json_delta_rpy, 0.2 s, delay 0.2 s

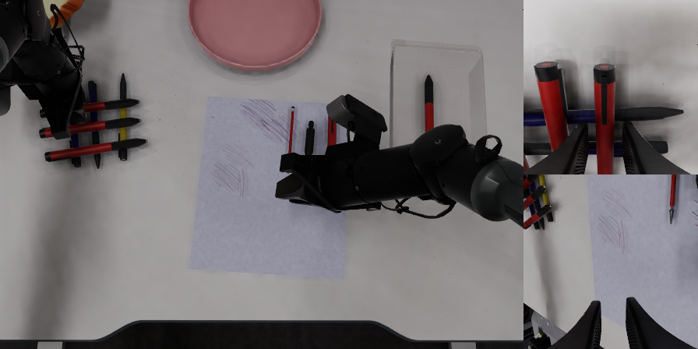R 288 -43 94, 13 69 -72, -5 -72 -70, 18. L 441 266 23, 0 -8 -100, 99 16 -2, 24. Camera -2 -4 864, 37 0 -93, 1 -100 0

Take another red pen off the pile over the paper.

{"right": {"position": {"x": 0.1, "y": -0.3, "z": -0.8}, "rotation": {"roll": 0.0, "pitch": -0.1, "yaw": -0.2}, "grip": 0.28}, "left": {"position": {"x": 0.0, "y": -0.2, "z": -1.1}, "rotation": {"roll": 0.0, "pitch": 0.4, "yaw": -0.1}, "grip": 0.00}}
